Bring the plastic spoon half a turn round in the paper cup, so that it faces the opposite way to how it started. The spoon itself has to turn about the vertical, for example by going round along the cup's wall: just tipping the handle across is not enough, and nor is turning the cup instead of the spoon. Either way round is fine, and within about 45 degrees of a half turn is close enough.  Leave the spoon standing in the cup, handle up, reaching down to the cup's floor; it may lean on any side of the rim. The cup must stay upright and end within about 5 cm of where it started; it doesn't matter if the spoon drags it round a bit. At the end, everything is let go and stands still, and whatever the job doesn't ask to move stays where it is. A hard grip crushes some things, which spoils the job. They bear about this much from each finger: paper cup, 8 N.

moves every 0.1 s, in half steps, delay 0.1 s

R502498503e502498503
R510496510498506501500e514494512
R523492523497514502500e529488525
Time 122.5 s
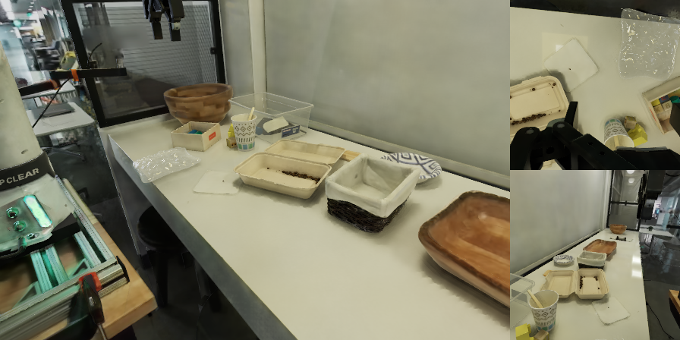C527 R450510439496600502436496577089e364425358

R539486541495524504500e551482544
R556480560494534505500e574476564
R571482577490542507500e597474585
R583486593489550508500e616478603
R592496604486556511500e632484618
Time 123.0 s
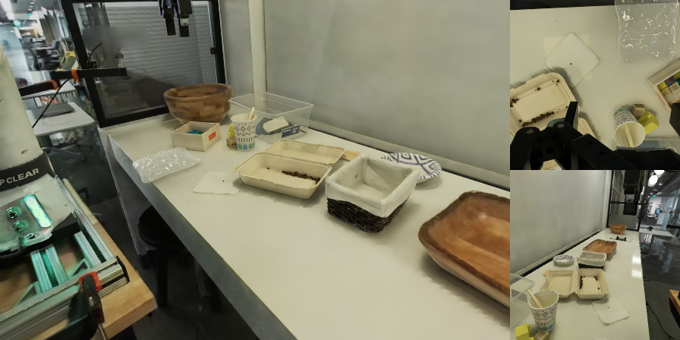C527 R457508446496600502450496587089e372423365

R600508615483560511500e645496631
R606522623480564510500e653512642
R610538628478568511500e659530650
R611556629477570510500e659550656
R609572630475572507500e656570655
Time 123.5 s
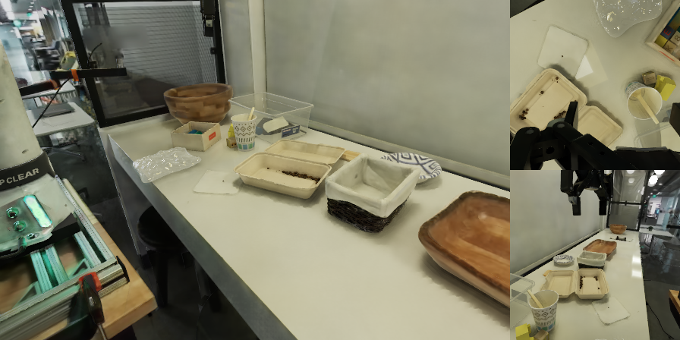C527 R473511464491600497487502599089e394423385

R604588627474572505500e649590653
R599598621472572503500e640608647
R592608611472570503500e627622637
R582614601473566501500e614632627
R572616591474562499500e599638613
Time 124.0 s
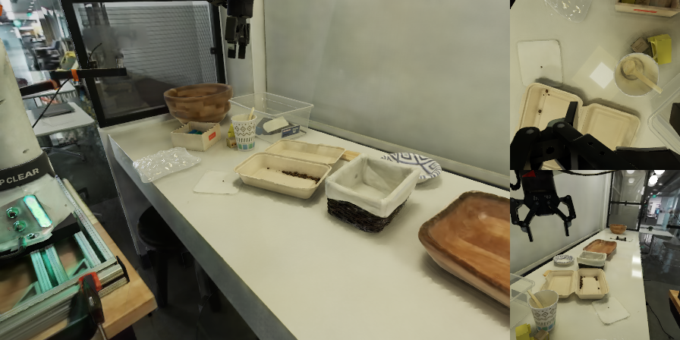C527 R489530485484598489531515594089e417436408

R561614580475558497500e583638600
R549606568476552495500e568634586
R540594555479546496500e554624572
R531578544482538496500e542610559
R525558533485530497500e531590544
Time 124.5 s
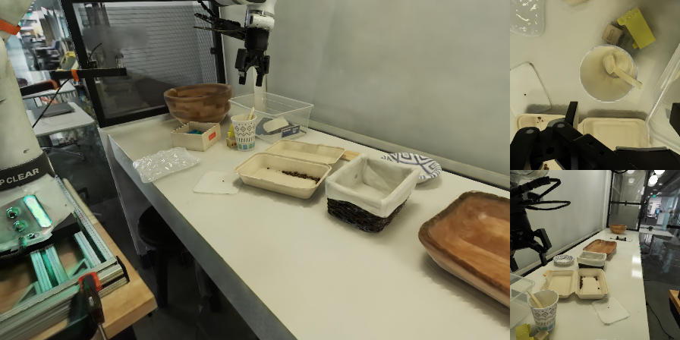C527 R496552496479596483560526576089e430456423

R521534524489522496500e520568533
R517514515492514496500e511544522
R512498509495508496500
R509490506495504496500
R507490502495502496500
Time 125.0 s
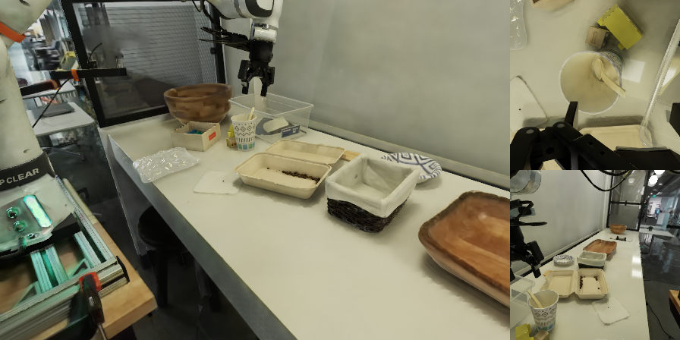C527 R499559500478596482568529568089e434466428

R506492501495502496500
R504496499495502496500
R504498499
hold
hold
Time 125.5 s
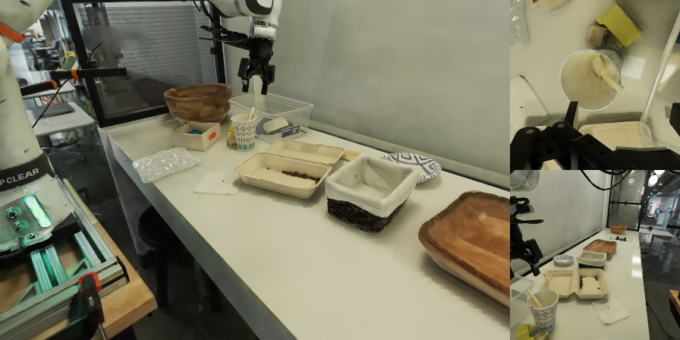C527 R499558500479596480569529567089e433466428

hold
hold
hold
hold
hold
R492518496501496502460
